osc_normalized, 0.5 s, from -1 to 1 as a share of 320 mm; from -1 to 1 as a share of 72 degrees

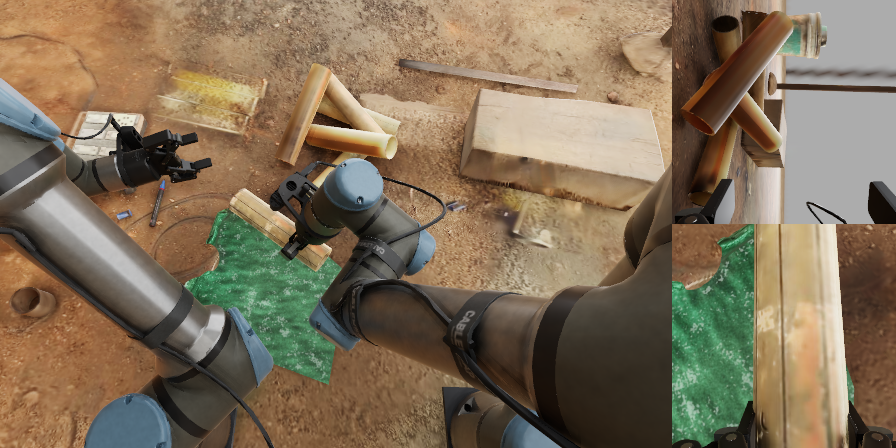R 358 100 108, 9 39 -91, 81 -56 -16, 55. L 549 311 172, 34 -94 0, 0 0 100, 87. Camera 72 -4 825, 42 2 -91, 2 -100 -2

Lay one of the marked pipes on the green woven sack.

[-0.352, 0.037, -0.096, 0.003, -0.037, 0.151, 0.65, 0.000, 0.000, 0.000, 0.000, 0.000, 0.000, -0.99]
